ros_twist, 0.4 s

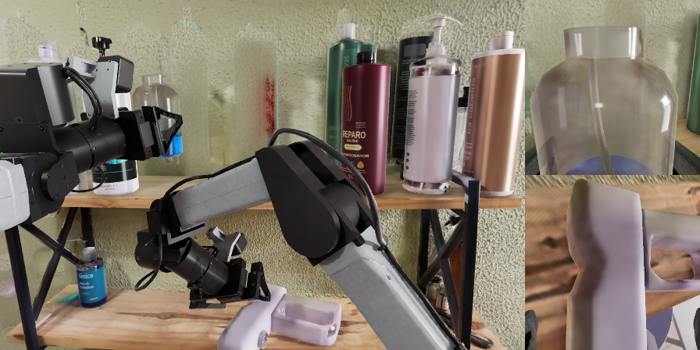R 348 35 89, 47 -50 -73, -39 -86 34, 98. L 299 156 425, 87 -45 20, -46 -89 1, 67. Camera -229 9 438, 98 -3 -19, -3 -100 -2

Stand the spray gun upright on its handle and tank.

right_twist: {linear: {x: 0.011, y: -0.019, z: -0.071}, angular: {x: -0.12, y: 0.08, z: 0.03}}
right_gripper: {position: 0.098}
left_twist: {linear: {x: 0.000, y: 0.000, z: 0.000}, angular: {x: 0.00, y: 0.00, z: 0.00}}
left_gripper: {position: 0.026}
